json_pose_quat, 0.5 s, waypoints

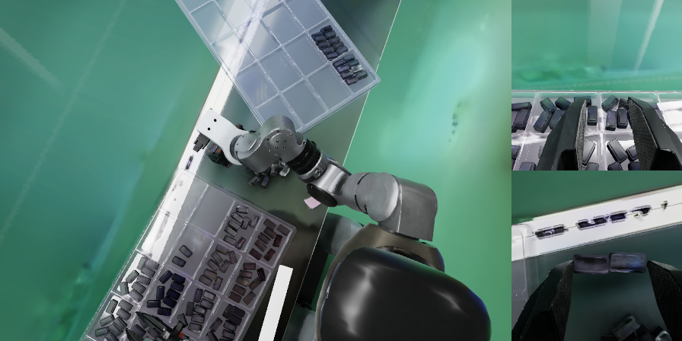R 330 -190 69, 57 -13 -81, -22 -98 1, 53. L 331 188 120, 94 -17 -30, -16 -99 4, 29. Camera 169 2 881, 8 -20 -98, -93 -36 0
{"right": {"position": [0.330, -0.190, 0.069], "rotation": [0.037, 0.946, -0.103, 0.306], "gripper": 0.053}, "left": {"position": [0.331, 0.188, 0.120], "rotation": [0.065, 0.806, -0.052, 0.587], "gripper": 0.029}}

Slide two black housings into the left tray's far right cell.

{"right": {"position": [0.344, -0.081, 0.063], "rotation": [-0.013, 0.953, -0.039, 0.299], "gripper": 0.046}, "left": {"position": [0.331, 0.189, 0.120], "gripper": 0.028}}
